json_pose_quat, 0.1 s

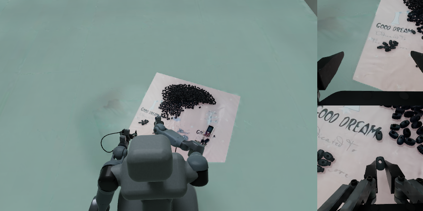R 552 -30 50, 57 1 -82, 2 -100 0, 15. L 415 218 228, 80 -11 -59, -15 -99 -1, 101. Camera -85 -37 1595, 47 0 -88, -4 -100 -2
{"right": {"position": [0.552, -0.030, 0.050], "rotation": [0.004, -0.953, -0.010, -0.301], "gripper": 0.015}, "left": {"position": [0.415, 0.218, 0.228], "rotation": [0.027, 0.889, -0.070, 0.451], "gripper": 0.101}}

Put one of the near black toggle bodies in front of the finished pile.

{"right": {"position": [0.546, -0.008, 0.053], "rotation": [0.019, -0.952, -0.059, -0.301], "gripper": 0.000}}
